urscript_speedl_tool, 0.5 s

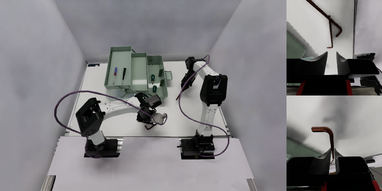R 295 791 518, 0 100 0, 81 0 -59, 10. L -21 773 273, 13 99 -4, -28 0 -96, 31. Camera 854, -2 86 51, 100 2 0

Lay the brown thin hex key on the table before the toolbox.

speedl(in_tool([-0.070, 0.024, -0.028, -0.01, -0.02, -0.19]), a=5) # right
rq_move(255) # right
speedl(in_tool([-0.013, -0.005, 0.072, 0.00, 0.00, -0.06]), a=5) # left
rq_move(156) # left
